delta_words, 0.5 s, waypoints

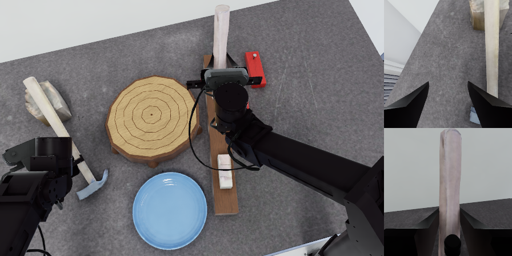R 65 525 412, -7 6 100, 100 0 7, 30. L -365 626 148, -60 75 28, 71 34 62, 62. Camera 752, -1 92 40, 100 1 0

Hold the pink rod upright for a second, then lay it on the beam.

R right 5 down 35 tipnear 29 cw 1 tipright 2 close 16 L down 1 tipaway 0 close 1
